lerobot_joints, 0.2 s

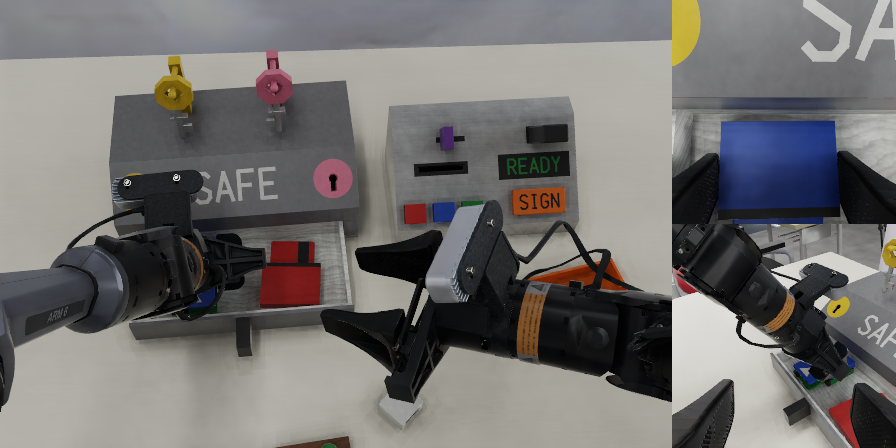R joints 23 90 -36 -56 -43 44, 269 12 197, 38 87 -32, 88 -45 -15, 62. L joints -27 110 -52 58 17 -81, 394 176 39, 54 3 -84, 7 -100 0, 63. Camera -16 37 729, 55 -2 -84, -4 -100 0
{"right_j1.pos": 22.6, "right_j2.pos": 89.8, "right_j3.pos": -35.6, "right_j4.pos": -56.2, "right_j5.pos": -42.8, "right_j6.pos": 44.4, "right_grip.pos": 62, "left_j1.pos": -27.5, "left_j2.pos": 110.0, "left_j3.pos": -52.5, "left_j4.pos": 58.3, "left_j5.pos": 17.3, "left_j6.pos": -81.3, "left_grip.pos": 63}

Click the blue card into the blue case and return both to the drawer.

{"right_j1.pos": 22.5, "right_j2.pos": 89.8, "right_j3.pos": -35.6, "right_j4.pos": -56.2, "right_j5.pos": -42.8, "right_j6.pos": 44.6, "right_grip.pos": 62, "left_j1.pos": -27.5, "left_j2.pos": 110.0, "left_j3.pos": -52.5, "left_j4.pos": 58.3, "left_j5.pos": 17.3, "left_j6.pos": -81.3, "left_grip.pos": 27}
